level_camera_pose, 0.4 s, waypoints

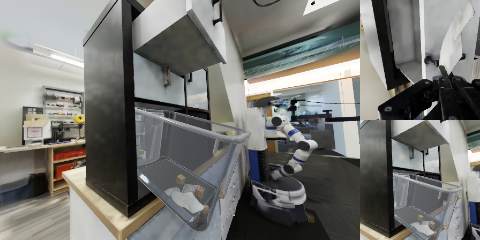R 227 -466 355, -72 50 48, 37 86 -34, 2. Camera 243, 0 -4 100, 100 6 0
R557384339428550548537586466002

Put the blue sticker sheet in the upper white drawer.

R531373354429550549544586476000
